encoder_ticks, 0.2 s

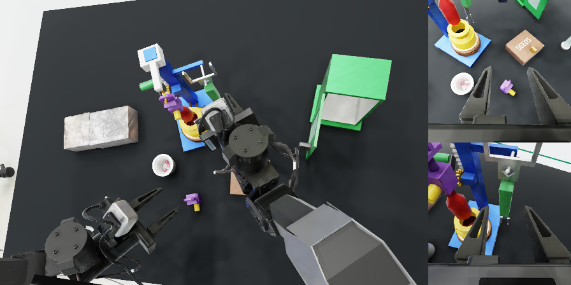R joints 36 103 -61 -47 -10 -14, 477 -59 163, 83 46 -32, 49 -87 1, 44. L joints -65 85 -35 -37 28 11, 277 35 170, 63 -57 -53, -67 -74 0, 44. Camera 302 -190 703, 17 24 -96, 5 -97 -23
2462,3221,1356,1513,1939,1889,44,1306,3012,1647,1622,2370,2177,44

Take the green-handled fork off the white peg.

2459,3225,1353,1515,1940,1889,45,1306,3012,1647,1622,2370,2177,45
